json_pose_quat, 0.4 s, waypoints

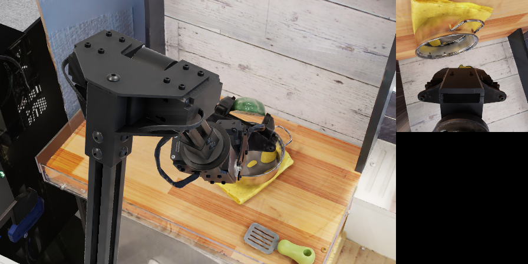R 359 19 85, 89 20 -41, -11 96 25, 45. Camera -162 -193 684, 58 32 -75, 48 -88 0
{"arm": {"position": [0.359, 0.019, 0.085], "rotation": [0.528, 0.021, 0.838, 0.135], "gripper": 0.045}}

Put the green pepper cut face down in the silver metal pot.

{"arm": {"position": [0.357, 0.012, 0.087], "rotation": [0.536, -0.094, 0.836, 0.065], "gripper": 0.000}}
